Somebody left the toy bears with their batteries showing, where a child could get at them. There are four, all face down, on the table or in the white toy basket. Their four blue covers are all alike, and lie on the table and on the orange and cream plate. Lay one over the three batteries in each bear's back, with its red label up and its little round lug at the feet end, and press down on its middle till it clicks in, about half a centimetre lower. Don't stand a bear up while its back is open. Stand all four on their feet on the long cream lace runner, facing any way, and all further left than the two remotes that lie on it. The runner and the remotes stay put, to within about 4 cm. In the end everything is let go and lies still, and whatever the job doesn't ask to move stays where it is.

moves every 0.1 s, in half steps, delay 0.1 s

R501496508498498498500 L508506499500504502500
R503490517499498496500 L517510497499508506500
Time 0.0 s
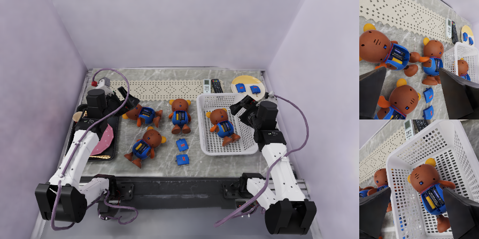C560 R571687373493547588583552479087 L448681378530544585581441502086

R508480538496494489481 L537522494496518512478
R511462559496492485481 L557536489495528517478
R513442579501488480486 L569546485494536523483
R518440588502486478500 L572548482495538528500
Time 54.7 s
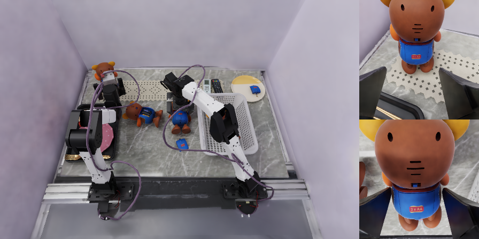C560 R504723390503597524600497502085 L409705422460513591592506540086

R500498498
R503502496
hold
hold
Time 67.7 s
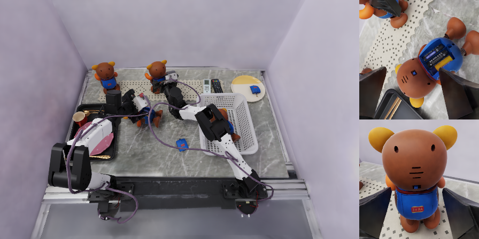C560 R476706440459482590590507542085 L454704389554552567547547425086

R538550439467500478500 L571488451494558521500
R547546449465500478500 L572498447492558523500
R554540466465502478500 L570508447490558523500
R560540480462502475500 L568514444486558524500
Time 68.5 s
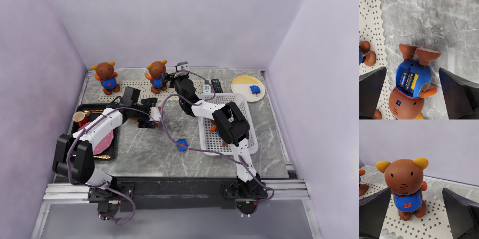C560 R489688433461488591591509540085 L472707377564570532496545411086

R581612489448502469500 L563510439484556522500
R585632490446502471500 L559510439484556522500
R563636486450500473500 L538504454487540516500
R565638485450500473500 L536504453487540516500
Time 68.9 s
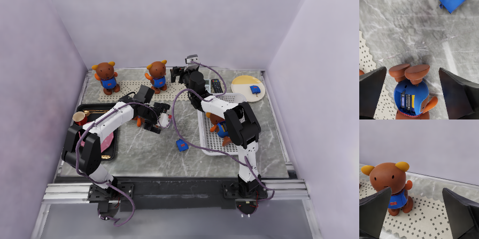C560 R503683435464496593593509536085 L484710370560579508464536414086

R568634483451500476500 L536504451487542518500
R582630481449500475500 L549506447486548522500
R594624483449502477500 L554510442486552524500
R600620484449504477500 L549516439483552528500
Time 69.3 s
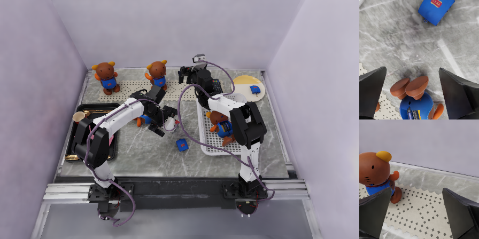C560 R514687437465506594594508534085 L491712364554584492444528422086

R597622480449502477500 L542520440483552528500
R591628475447500479500 L540528440483552530482
R560628469451498480500 L518520450486536522482
R562628468451498480500 L518524450486538522486
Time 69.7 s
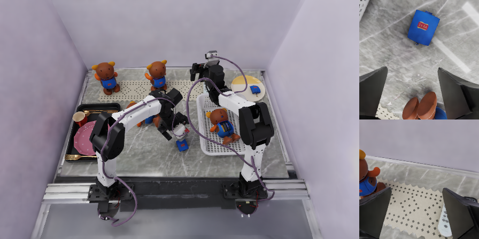C560 R529688439470513594595508530085 L501717358539589476424517437076

R564626468451498480500 L518524452488538522500
R580624469449500479500 L532528453488544524500
R594618471449500479500 L526528454488538522500
R604612473449502479500 L509518457487528520500
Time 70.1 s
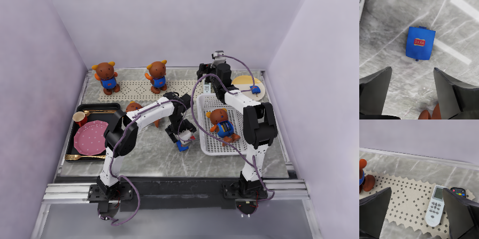C560 R539693440471522593596508527085 L507723353526590466413508452068

R590604472452500482500 L493504468489518514500
R582592473454498482500 L489490482492510509500
R577584474454498484500 L488488486495506507500
R573586474454498484500 L488488488495504507500
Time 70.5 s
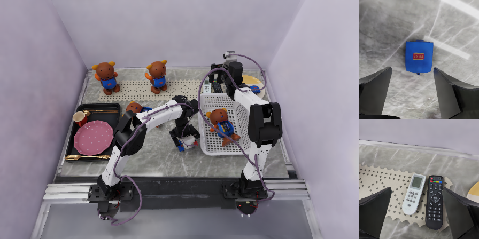C560 R555697441477532592597507522085 L509726350518591462408502460068

R579594475452498486500 L488488490495504507500
R582608471450498486500 L489488490495502505500
R576618470447498487500 L490490488493502505500
R578630470445498489500 L490492488493502505500
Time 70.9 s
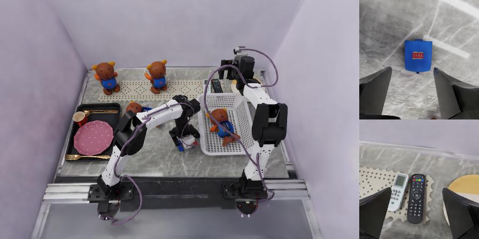C560 R568693443481536591598504519085 L509725350517591462408501461068

R548636467447496491500 L491494490495502503500
R552640466445496491500 L495496493
R548636465444496493500 L497500495
R566628470444496493500
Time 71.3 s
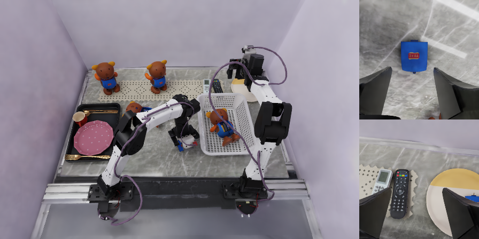C560 R579695444484543589599502516085 L508724349515590460408498462068

R580628469442500492500
R559628461446498495500
R548632457446498497500
R544636455444496497500
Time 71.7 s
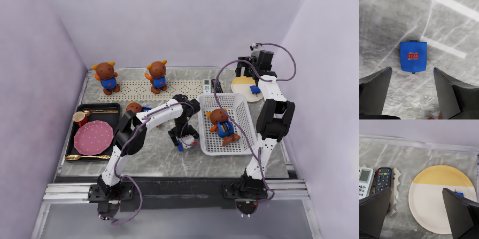C560 R592697446489549586599500512085 L508724348515590460407498462068

R557634463444496497500
R561632463443496499500
R546632455447496501482
R545640449445498501482
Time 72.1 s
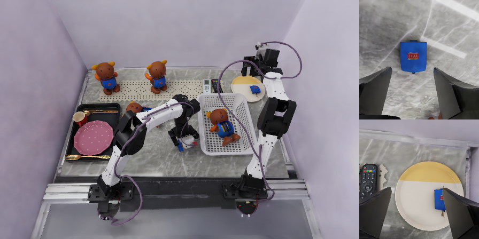C560 R602699448492555583599497511083 L508724348515590460407498462068

R515634448449494504486
R524634455451494502500
R528636456449494504500
R521632457451494504500
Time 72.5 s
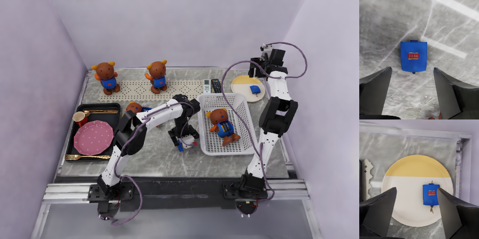C560 R609702448495560580599496510068 L508724349515590460407498462068

R528634454451498504500
R521636447450498506500
R514632450452496506500
R510628451454496507500
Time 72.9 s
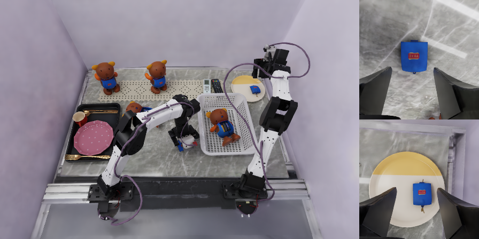C560 R615706448496563578600495508068 L508725349515590460407499462068

R509626449454496507500
R503622448456496507500
R501618447456496507500
R498618449458496507500
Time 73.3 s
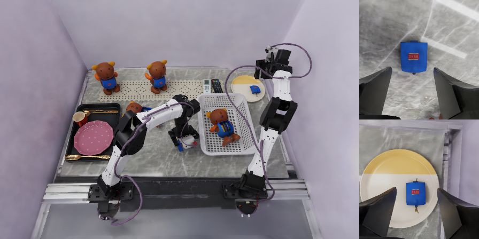C560 R620709449498565576600495508068 L508725348515590460407498462068

R500618449458496507500
R498618449458496507500
R494616448458496507500
R488612449458496507500
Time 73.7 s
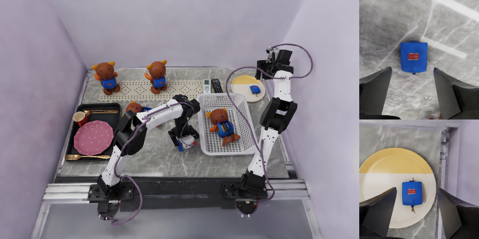C560 R622710449498566575600494508068 L508725348515590460407499462068

R484608449460496510500
R484606449460496508500
R482608448460496508500
R484602451462496508500
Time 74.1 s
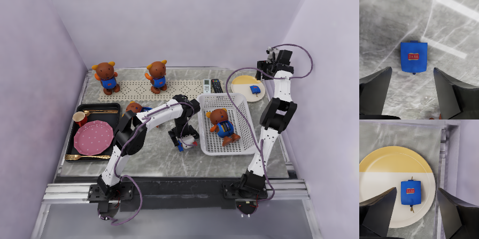C560 R622712448498568573599494508068 L508725348515590460407498462068

R485582455468498509500
R486550461477498506500
R490518472485500504500
R493500481491500503500
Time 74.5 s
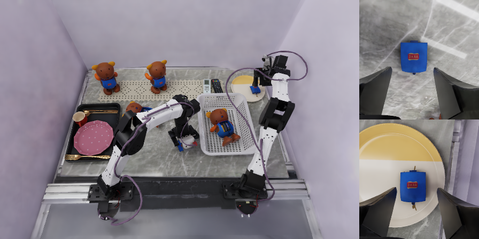C560 R621724444495576564599498510068 L508725348515590460407498462068

R494498487
R497492493
R498490500
R500488502
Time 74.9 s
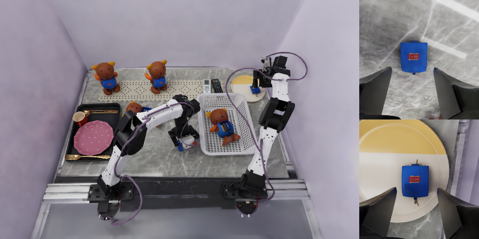C560 R620725441494579561599500510068 L508725348515590460407498462068

R501486506
R501486506
R501486506
R501486504
R501486504
R501488504
R501488504
R501488504
R501488504
R501488504
R499488504
R500490502
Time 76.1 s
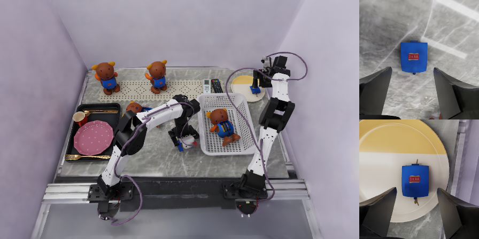C560 R620725442494579561599500510068 L508725348515590460407498462068

R500492502
R502496502
hold
hold
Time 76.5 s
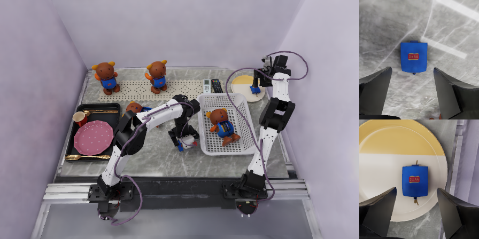C560 R621724442494578562599499510068 L508725348515590460407498462068

hold
R498512500 L500508500
R498522500 L500518502
R496534499 L500528502
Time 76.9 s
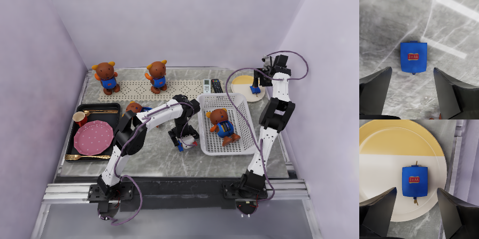C560 R621723442494578562599499510068 L508725348515590459407498462068

R497544495 L503532505
R495550491 L507532507
R495542491 L507530507
R497530495 L507524509
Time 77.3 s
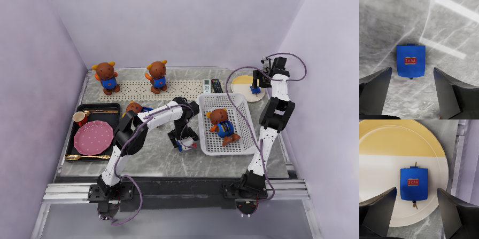C560 R621727443494578563599499510068 L507728348515590459407498462068

R497526495 L505528507
R497524495 L505528507
R497532491 L503532505
R496532489 L503530505
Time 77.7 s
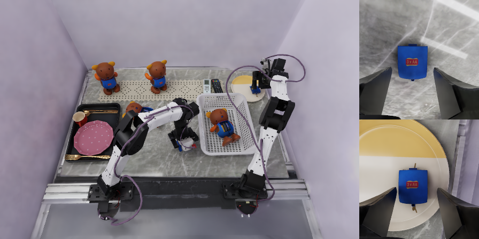C560 R621729443495577563599498510068 L507730348515590460407499462068

R498526489 L504526503
R497518491 L503522505
R497514491 L502522502
R495514491 L502522502
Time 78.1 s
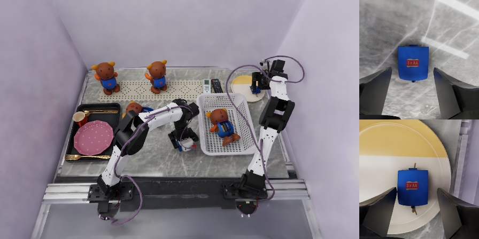C560 R621731443495577563599498510068 L508731348516590460407500462068

R496516489 L502520502
R498514489 L500520502
R497510491 L500520500
R500504498 L498516500
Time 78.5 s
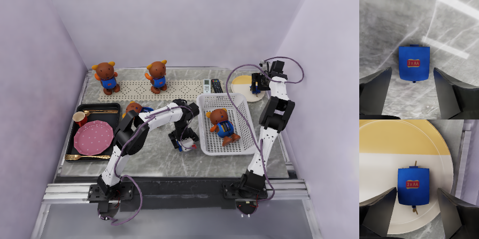C560 R621732442494578562599499510068 L508732348516590461407500462068

L500510500
hold
hold
hold
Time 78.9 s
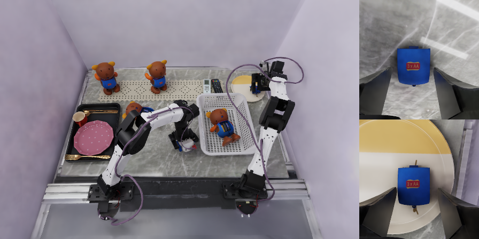C560 R620733442494578562600500510068 L508734348515590460407499462068

R500500500500500500472 L500498500500500500472
R500500500500500500472 L500498500500500500472
R500500500500500500479 L500498500500500502479
R500500500500500500495 L500498500500500502495
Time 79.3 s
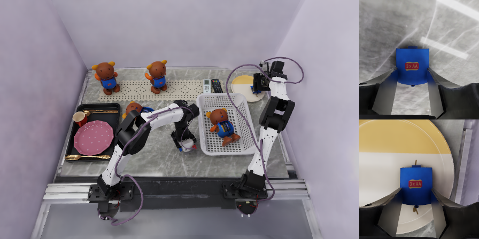C560 R621733442494578562600499510045 L508734348515590460407499462045

R500500500500500500495
R500500500500500500495
R500500500500500500505 L500498502500500500506
hold
R500494500 L500490502
R500486500 L500484500
R495470495 L500464500
R490454488 L500444502
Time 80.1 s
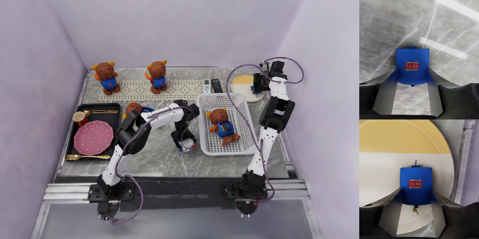C560 R621733442494578562600500510045 L508733348514590459407498462044

R480436476 L495434505501488504500
R469422464502496500500 L488430508502476511500
R459424453 L476442512505462517500
R450436447500494502500 L464452518510452524500
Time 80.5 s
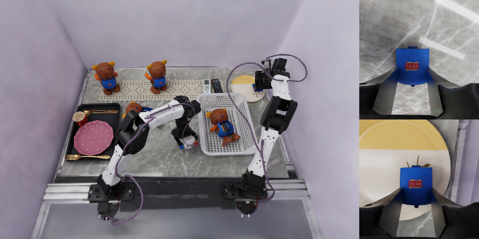C560 R620725440495578563600499509045 L508728349515590459408497461044

R446448446497492504500 L453460525516446527500
R444458446495492503500 L450456534520444526500
R446460448497492504500 L444448541525442522500
R446460444495492503500 L442442545527440521500
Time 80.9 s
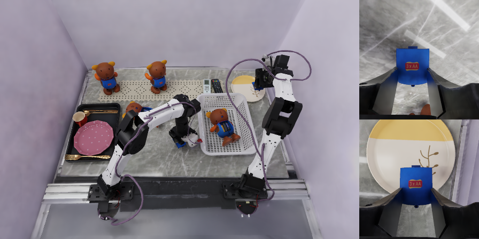C560 R614713432494576564599498511045 L504726350510592463419486443044

R443466440495492505500 L438440542529440519500
R441470440497492506500 L437442538529440521500
R436484433495492505500 L438446534529438521500
R433494430495490505500 L436450532529438519500
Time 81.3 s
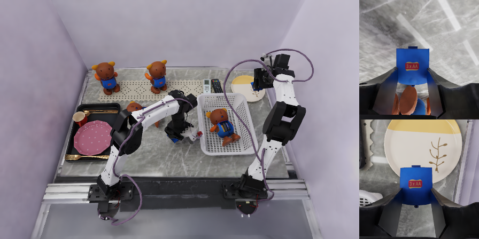C560 R607703422493576565599498514045 L497721356508597475440485422044

R432496434497490506500 L436450530529438519500
R434498436499490506500 L437448528530438517500
R437496439501490504500 L444448529532438515500
R437496441501490504500 L447450528532438513500
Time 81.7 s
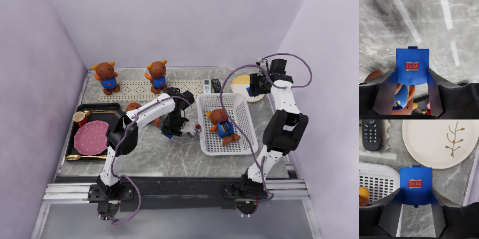C560 R598700410490577563599499517045 L490717359503599486463488408044

R437494443501490504500 L451454524532438513500
R437496443501490506500 L456456523533436512500
R437498441499492506500 L462460520535436512500
R437500439499492506500 L466462519535436510500
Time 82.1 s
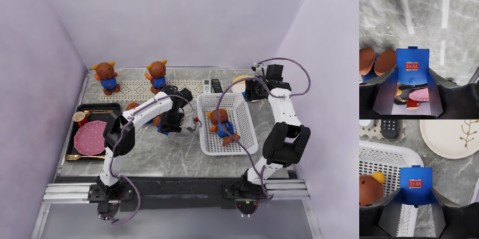C560 R589696400487575565598499521045 L485713361497600496489495401044

R437502439497492506500 L475466516532430505500
R439506437497492504500 L482468513528424501500
R441518438495492503500 L488470512525412494500
R444532436493494503500 L491470515526404492500
